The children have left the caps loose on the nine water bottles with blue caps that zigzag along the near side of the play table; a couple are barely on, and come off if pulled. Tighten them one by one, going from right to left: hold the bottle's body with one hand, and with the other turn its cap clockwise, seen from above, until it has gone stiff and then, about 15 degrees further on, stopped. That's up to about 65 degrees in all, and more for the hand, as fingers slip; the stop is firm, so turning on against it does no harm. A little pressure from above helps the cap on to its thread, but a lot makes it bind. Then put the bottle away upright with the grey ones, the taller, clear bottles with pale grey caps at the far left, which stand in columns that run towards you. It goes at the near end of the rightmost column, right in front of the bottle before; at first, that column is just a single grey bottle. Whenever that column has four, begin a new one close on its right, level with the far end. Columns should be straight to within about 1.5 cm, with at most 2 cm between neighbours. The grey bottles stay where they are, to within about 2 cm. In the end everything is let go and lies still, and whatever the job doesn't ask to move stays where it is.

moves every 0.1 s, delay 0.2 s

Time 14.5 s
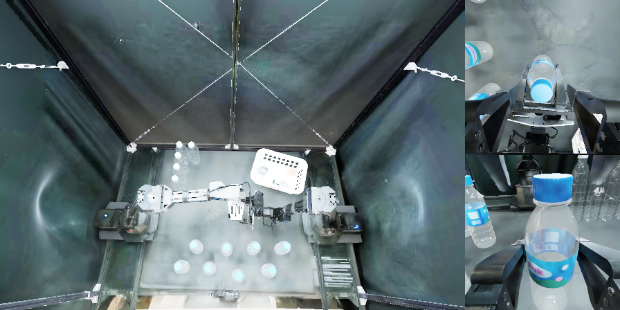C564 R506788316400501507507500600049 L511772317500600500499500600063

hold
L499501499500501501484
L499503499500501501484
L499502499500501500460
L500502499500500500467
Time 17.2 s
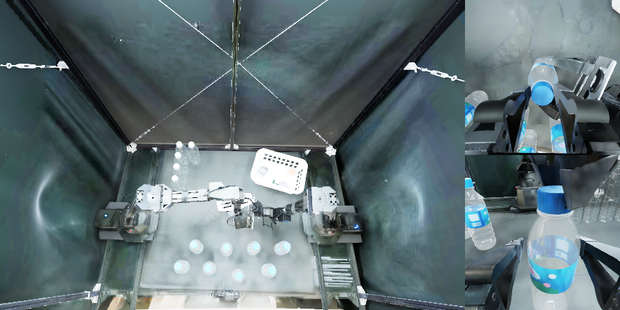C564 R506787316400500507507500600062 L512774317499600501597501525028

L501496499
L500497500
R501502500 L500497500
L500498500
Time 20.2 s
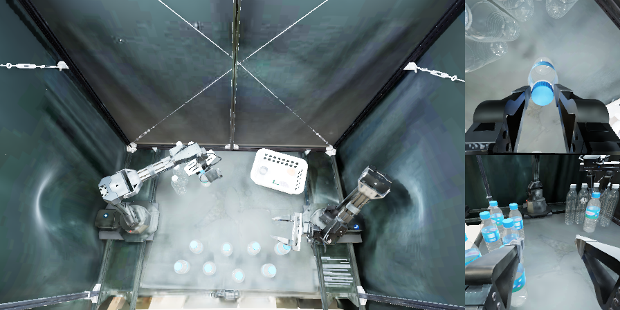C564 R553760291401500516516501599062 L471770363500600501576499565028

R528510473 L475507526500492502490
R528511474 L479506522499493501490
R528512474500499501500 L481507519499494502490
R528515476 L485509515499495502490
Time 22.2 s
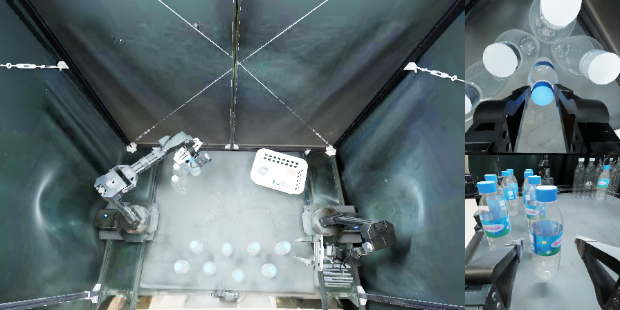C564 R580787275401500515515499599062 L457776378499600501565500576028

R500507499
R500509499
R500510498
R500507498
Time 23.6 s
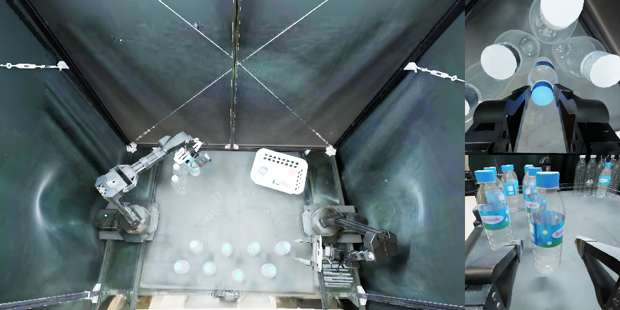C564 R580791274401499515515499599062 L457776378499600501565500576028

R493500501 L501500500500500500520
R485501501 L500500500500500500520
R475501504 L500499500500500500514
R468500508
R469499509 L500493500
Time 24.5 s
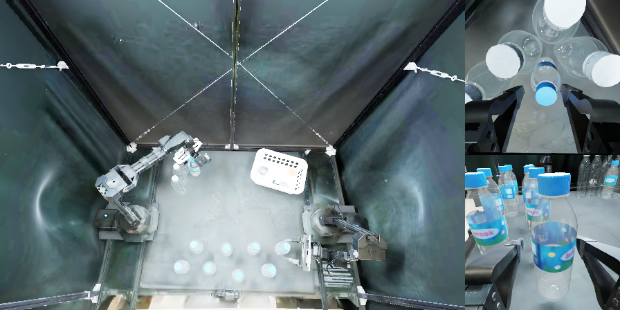C564 R566792275401500515515501599063 L457774377498600499564502577047

R495499504 L513476489501497498500
R499500504 L517480486502496498500
R500500503 L519484483502496498500
R500500504502499500466 L519488482502496498511
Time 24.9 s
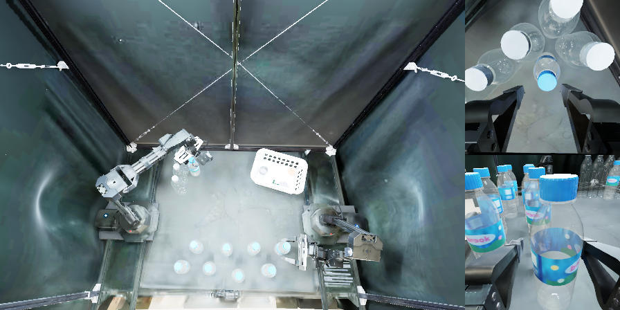C564 R564792275401500514514501599063 L459769374497600499560503580047

R501499503502499500466 L519490482502495498511
R501499502501499500478 L519491482502495498506
R501499502501500500479 L520492481502496498500
R501495502501500500479 L520492481502496498500
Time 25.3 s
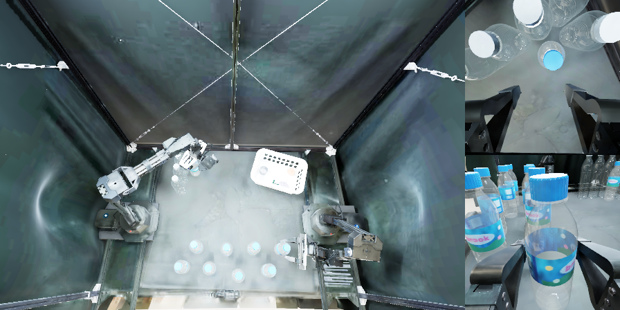C564 R564792275401500513513500599050 L465768368497600499554502584058

R501490502501500500479 L520493482501495498500
R498490503 L520494482501495498500
R495494505 L520495482501496498500
R490497510499501500490 L520495481501496498500
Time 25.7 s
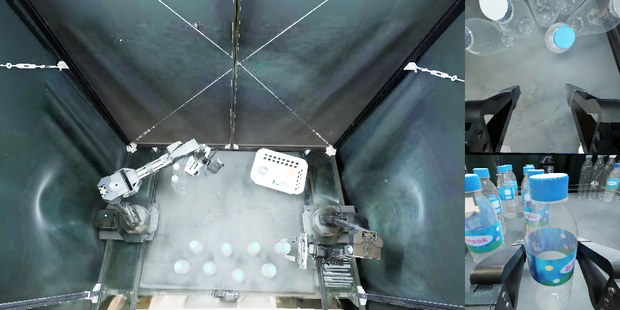C564 R564790276401500513513499599050 L471767361498600500547502588058

R485498516 L520496481501495499500
R481497519 L520495481501495499500
R478497522499502501490 L520495482501496498500
R475496524 L520495482501496498500
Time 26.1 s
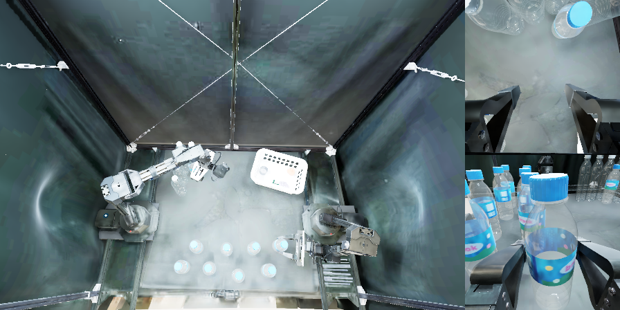C564 R559790281401501514514498599050 L476767355497600500540501591058

R473496525 L520495482501495498500
R471496526 L520495481501495499500
R471495526 L520495481501496498500
R469494524 L520495481501496498500
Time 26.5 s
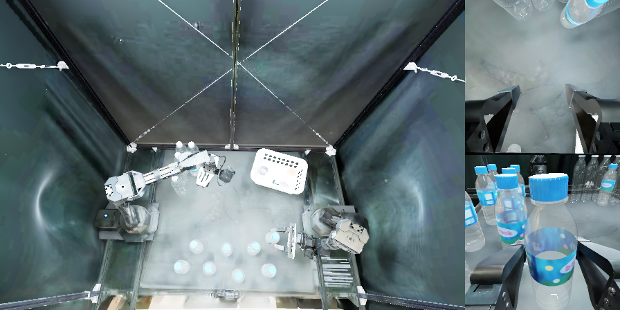C564 R550790290401501516516498599050 L482767348497600500533501594058

R469494522499498502490 L520495481501495498500
R467493520499497502490 L520495481501495498500
R464492519499497503490 L520494480501496498500
R462491517499496504490 L520494480501496498500
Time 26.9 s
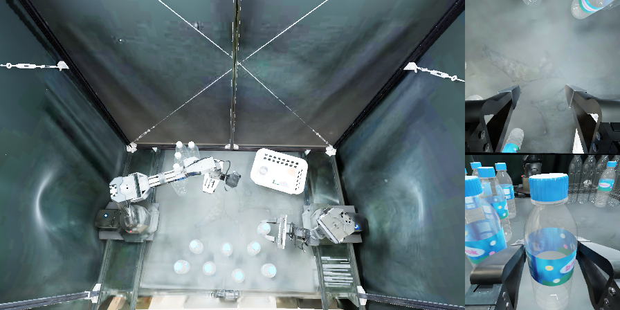C564 R540791299401504515515498599050 L488767342497600500526501596058

R461490517499496504490 L520494481501495498500
R460490517499497503490 L519494481501495498500
R459490517500497503490 L519494481501495498500
R461489516500497504490 L520494481501496498500
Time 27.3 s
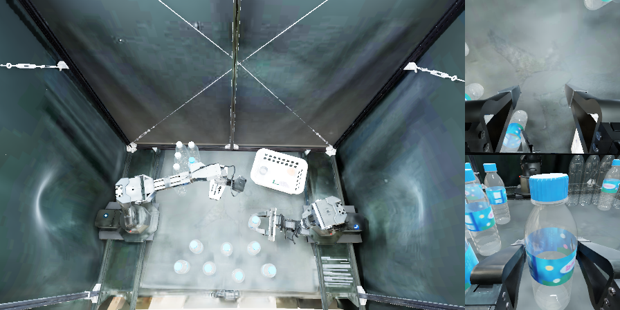C564 R529791306401504512512500599050 L494767335497600500519501598058

R462489516501497504490 L519494480500495498500
R467490513501498504490 L520493480500495498500
R471489511500498504490 L519494481501495498500
R475489507500498504490 L519494480501495498500
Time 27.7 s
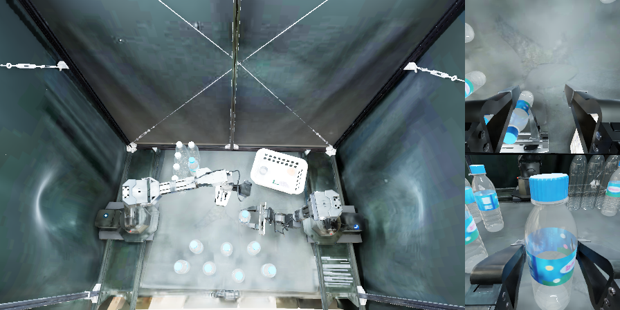C564 R518791312401504509509500600050 L499768329497600500512501599058

R478489507500499504490 L519493480501496497500
R481489507500499504490 L518494482501496497500
R483489506500499504490 L517496483501496497500
R487488504500500504490 L511496489501498498500
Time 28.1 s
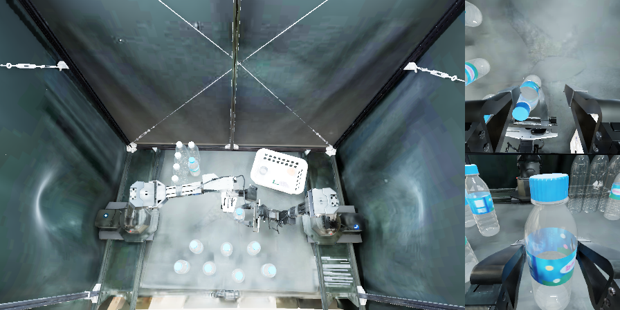C564 R512791314400504507507500600050 L505768322497600500505500600058

R487488504500500504490 L509497491501499498500
R486488504500500504490 L509498492501498497500
R488488504500500504490 L508497494501499497500
R488487504500500504490 L507497494500500497500
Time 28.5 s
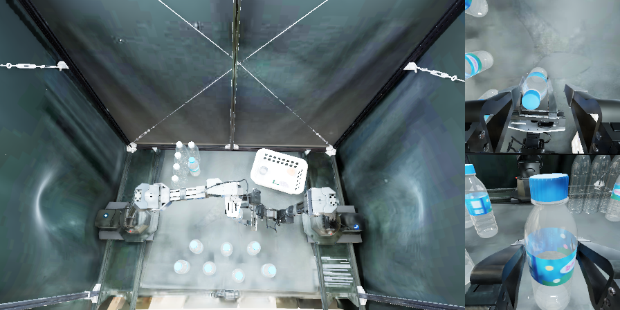C564 R510791314400505507507500600050 L508770319497600500501500600058

R487487505500500504490 L507498495
R488487504500500504490 L506496497501499497500
R490488504500500504490 L506497497501500497500
R491487503500500505490 L505498497501500497500
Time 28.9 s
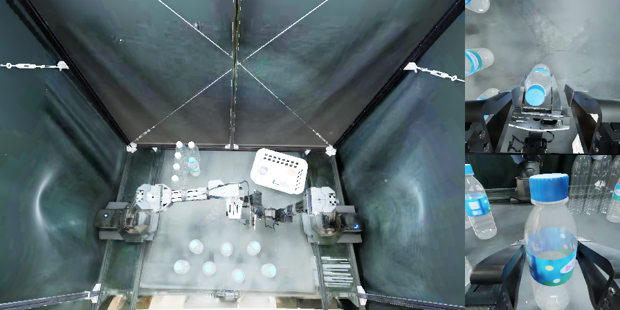C564 R509791315400505507507500600050 L509771318497600500500501600058

R491487502500500505490 L504501497
R492487502500500505490 L503502498
R492485502500500505490 L502501498
R495489502500501504490 L501498498
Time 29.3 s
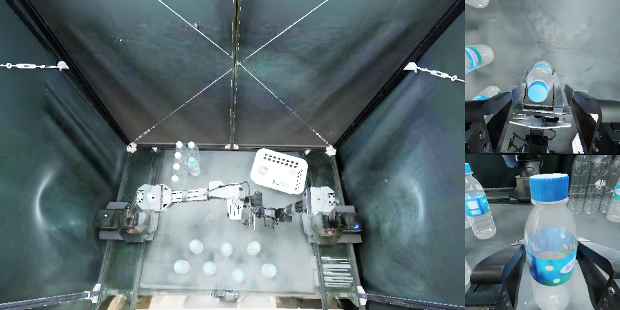C564 R508791315400504506506500600050 L510772317498600500500500600058

R496492501 L501498498
R498494500 L500498499
R499497499 L501497499
R499497499 L501497499
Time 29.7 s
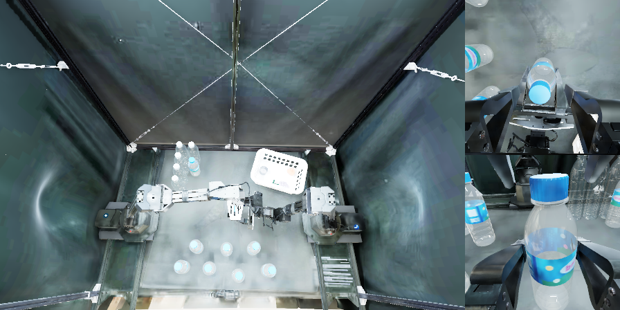C564 R507789316400502507507500600050 L510773317498600500500500600058

R499497499 L501497499
R500498499 L501497500
R500498499 L500497500
L500497500
L500497500
L500497500
L500497500
L500497500
L500497500
L500497500
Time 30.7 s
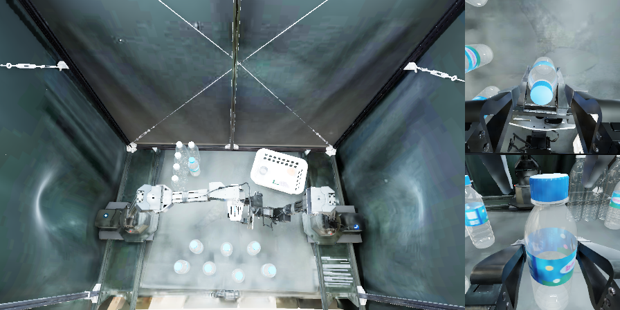C564 R506789316400501508508500600050 L510773317499600500500500600058

hold
hold
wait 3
L501501499500500500490
L502502498500500500490
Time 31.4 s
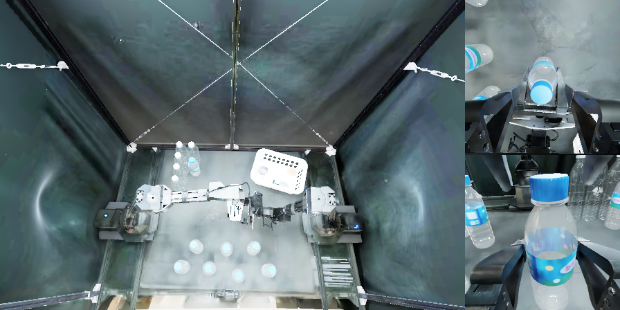C564 R506789316400501508508500600050 L510773317499600500500500600058

L502502498500500500462
L502501499500500500467
L502501500500500500481
L502502500500499500488
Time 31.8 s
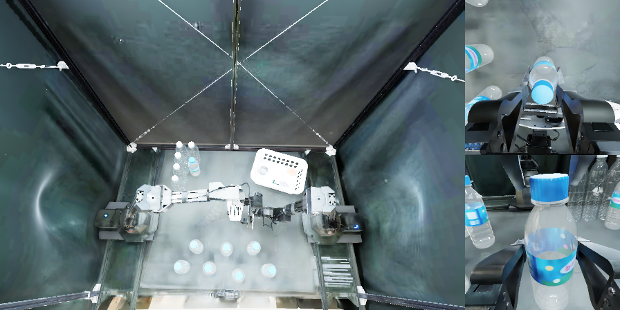C564 R506788316400501507507500600050 L510772316499600500500500600028

L502503501500499500488
L502504501500500500488
L502504501500519500490
L502504502500538500490
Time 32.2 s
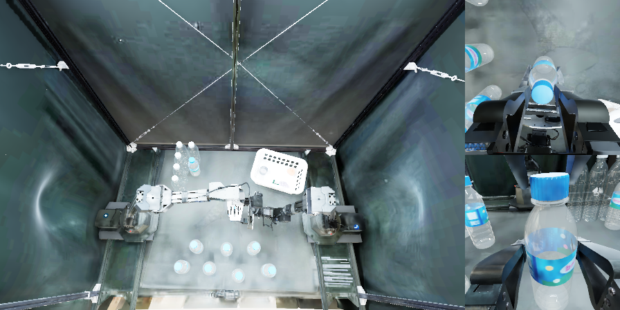C564 R506788316400501508508500600050 L510772316499600500500500600028

L503504501500548500490
L502504500499550500490
L502504500499550500490
L502504500500551500490
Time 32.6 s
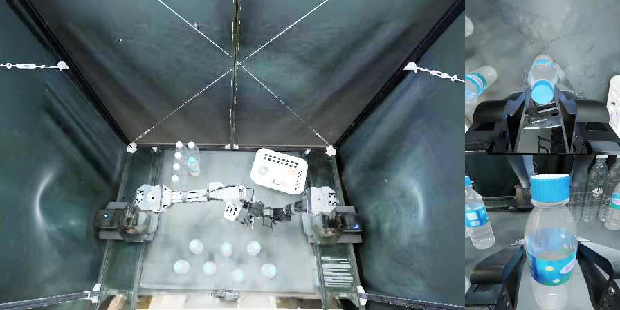C564 R506788316400500508508500600050 L511772317499600501552500585028

L501504500500551500490
L500504500500552500490
L499503498499533501490
R500501499500499499480 L496502498499514502490
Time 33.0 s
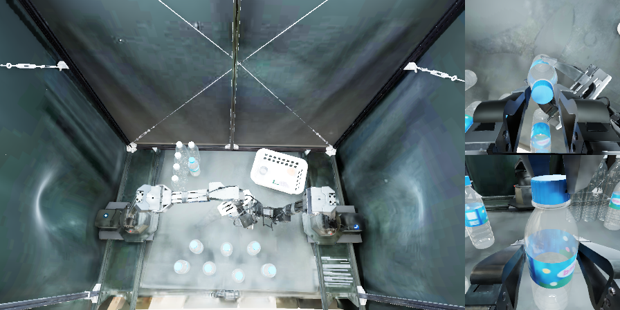C564 R506788316400501508508500600049 L513773317501600501593499536028

R500501499500499499516 L496502499499505502490
R500501500500500499516 L496502499499503502490
R500501501500500500513 L496502499
R500502501 L497502499
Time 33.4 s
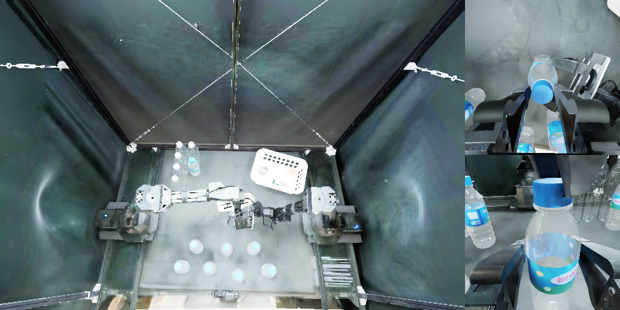C564 R506788316400500507507500600061 L513773316500600501597499525028

R500501501 L497502499
R500502501 L498502500
R500502501
hold
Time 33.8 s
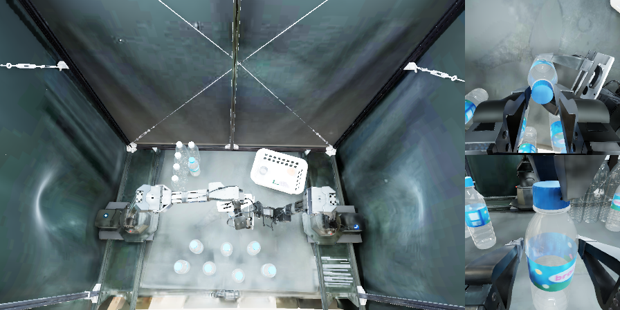C564 R506788316400500507507500600062 L512773316499600500597501525028

R500502501
R500502501
R500502500
R500502500
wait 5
R504500503500501500500 L496496503
R508500505 L493495505500499500490
R515501508500503500500 L486494513500496500490
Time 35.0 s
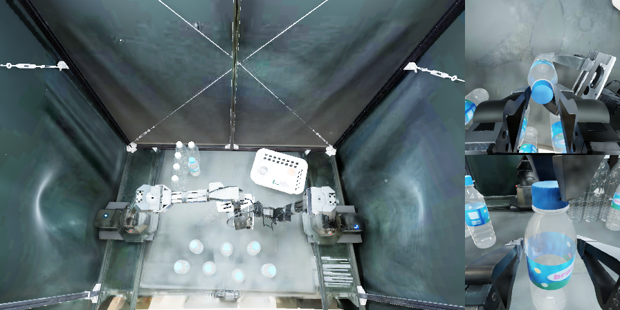C564 R506788316400500507507500600062 L512774316499600500597501524028

R522501509500504499500 L480494519500494499490
R527499505500505500500 L475495526501492499490
R529498502500505500500 L472497528501490499490
R531498494500505500500 L470498529500489500490
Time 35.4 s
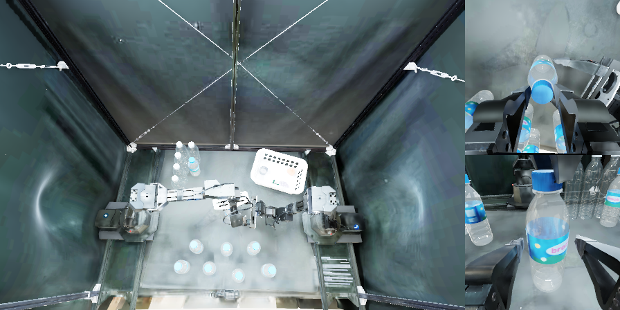C564 R512789318401501511511501599062 L506772320499600500596501528028

R532499487501503500500 L469499529500488500490
R533499480501503500500 L469500530500488500490
R534501479501503500500 L469500529500487500490
R535501475501502500500 L469502528500487500490
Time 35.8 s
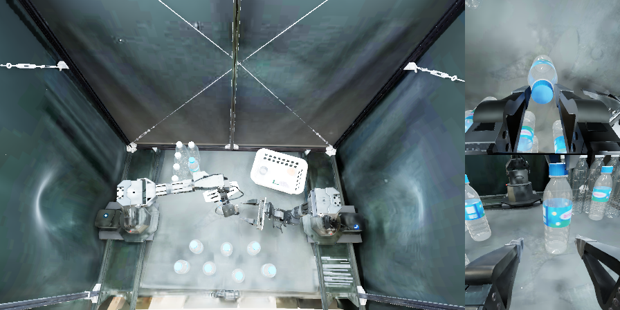C564 R522788316401500517517501599062 L495771330500600500592500540028

R535501475501502499500 L469501528501487500490
R534503474 L469502528501487500490
R534503474500502499500 L469503528500487500490
R533503474 L469503529500486500490
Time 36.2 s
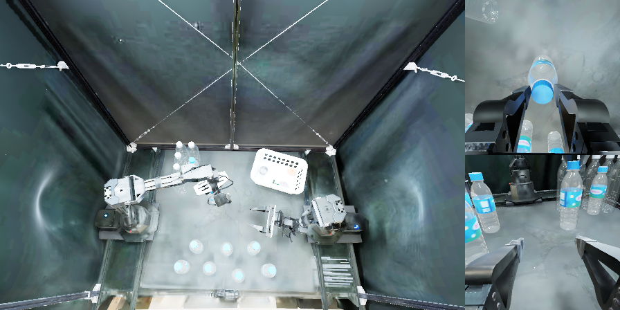C564 R532789307402500519519500598062 L484771339501600500585499552028

R533505474 L469503528500486501490
R532506474502499498500 L469503527500487501490
R531506474502498498500 L468503527500488501490
R530505474502496499500 L470503527500489500490
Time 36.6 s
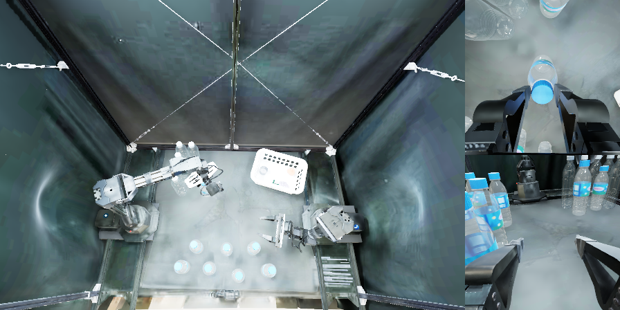C564 R542789296402499519519501598062 L473770348501600501577499564028

R530505475502495499500 L472504525500491501490
R528505474502494499500 L476505521499493501490
R527504474502492498500 L480505518499494501490
R525504472502491499500 L485506514499495501490
